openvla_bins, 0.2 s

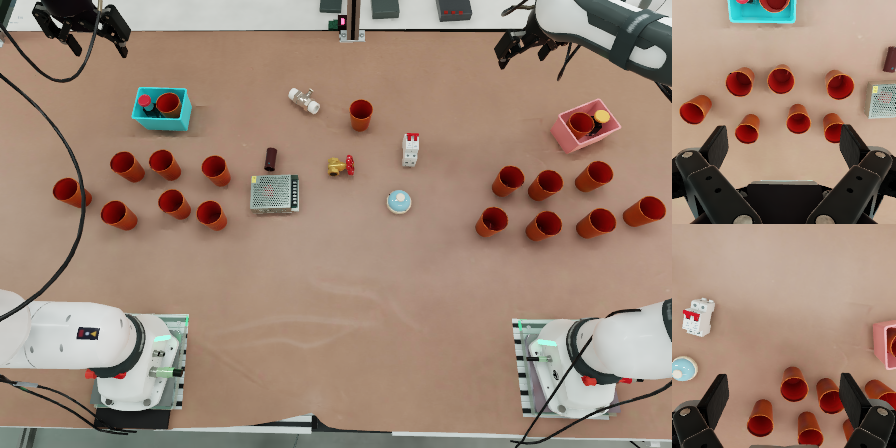R 405 -355 881, 1 25 97, 97 -22 5, 88. L -467 -339 804, -2 39 92, 100 4 0, 89. Camera 1061, -1 -32 -95

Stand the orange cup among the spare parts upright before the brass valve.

89 130 154 138 120 117 254 128 128 128 128 128 128 255
